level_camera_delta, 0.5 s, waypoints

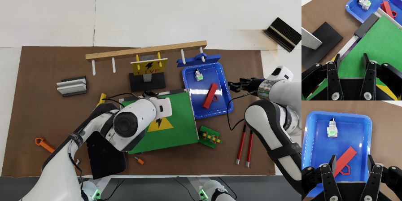R 438 658 191, -12 90 42, 96 0 28, 59. L 66 663 106, 37 87 34, 77 -7 -64, 52. Camera 866, 2 99 15, 100 -2 0

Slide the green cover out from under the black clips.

R500500500500500500501 L495504464499499502500
